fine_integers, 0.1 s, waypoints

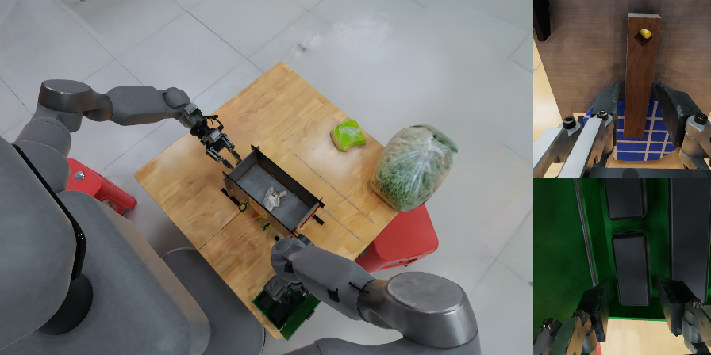R 290 -201 54, 1 -22 -98, -4 97 -22, 41. L 406 212 122, 8 -95 -29, -100 -8 1, 31. Camera 171 -177 1111, 26 28 -93, 73 -68 0
28982,-20105,5351,-652,31176,-3476,4107,40598,21200,12184,14915,-13680,11028,3108

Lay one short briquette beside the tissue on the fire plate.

28795,-20248,3557,-587,31091,-3644,3340,40440,22275,12557,14851,-13720,10998,3326
